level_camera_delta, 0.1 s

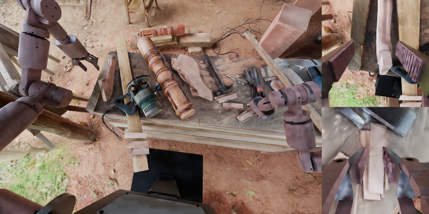R 457 701 255, 35 91 21, 51 1 -86, 23. L -403 537 457, -1 100 7, 100 0 5, 61. Camera 740, -6 92 39, 100 7 0

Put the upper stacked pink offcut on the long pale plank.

R503499500492502514509 L500500500500500500501
